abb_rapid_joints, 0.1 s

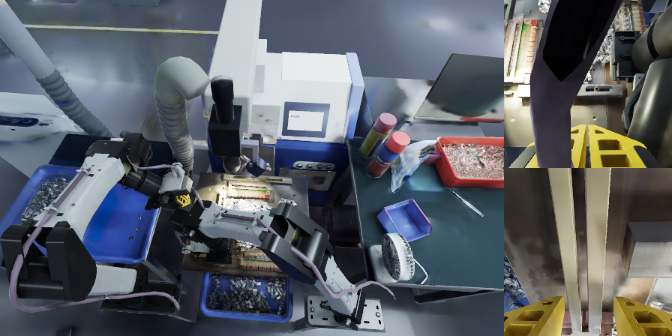R joints 69 125 92 -70 4 -20, 134 52 68, -1 -22 -98, 100 0 -1, 33. L joints 0 81 64 -76 44 91, 223 169 218, -2 -69 -72, -100 0 4, 0. Camera -85 -30 872, 55 3 -84, 7 -100 1
T_ROB_R: MoveAbsJ [69.5,124.7,92.0,-69.8,4.0,-20.0], vmax, fine, tool0;
T_ROB_R: g_MoveTo 33.2;
T_ROB_L: MoveAbsJ [0.5,81.0,64.0,-76.3,44.0,91.2], vmax, fine, tool0;
T_ROB_L: g_MoveTo 0.0;

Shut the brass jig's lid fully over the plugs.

T_ROB_R: MoveAbsJ [70.2,125.1,91.6,-69.3,4.3,-19.2], vmax, fine, tool0;
T_ROB_R: g_MoveTo 34.3;
T_ROB_L: MoveAbsJ [-0.3,82.2,66.0,-74.8,46.0,90.0], vmax, fine, tool0;
